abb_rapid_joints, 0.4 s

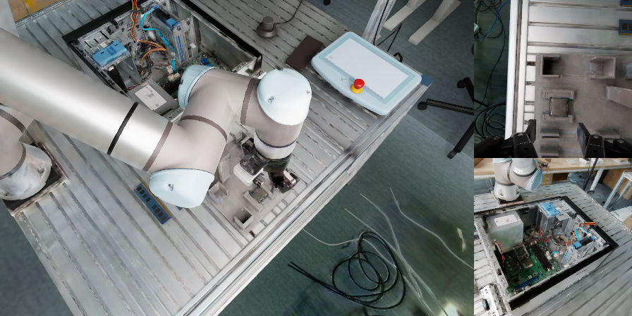R joints 30 -66 94 -119 -89 -61, 431 -470 118, 0 0 -100, -3 100 0, 52. Camera 192 -630 763, 31 34 -89, 74 -68 0
MoveAbsJ [30.2,-65.8,94.0,-119.0,-89.3,-60.7], vmax, fine, tool0;
g_MoveTo 52.3;

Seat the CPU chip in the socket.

MoveAbsJ [30.0,-61.2,99.9,-129.5,-89.3,-60.4], vmax, fine, tool0;
g_MoveTo 52.1;
